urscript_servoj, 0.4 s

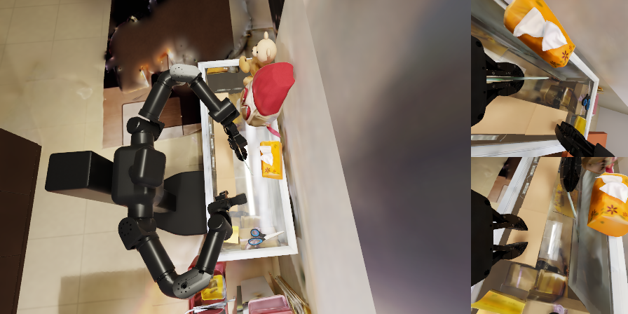R joints -114 -56 118 -125 -159 26 -49, 362 -94 48, 15 29 -95, 20 -94 -26, 31. L joints 57 127 45 -113 86 27 -13, 473 125 44, 26 -54 -80, -90 -43 0, 8. Camera 399 -257 1356, 2 29 -96, 100 -9 0
servoj([-1.9827, -0.9785, 2.0655, -2.1894, -2.7691, 0.4559, -0.8594]) # right
rq_move(179) # right
servoj([0.9886, 2.2155, 0.7856, -1.9684, 1.4981, 0.4626, -0.2344]) # left
rq_move(236) # left

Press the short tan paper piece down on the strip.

rq_move(177) # right
servoj([1.0065, 2.2202, 0.7811, -1.9632, 1.4894, 0.4482, -0.2281]) # left
rq_move(255) # left
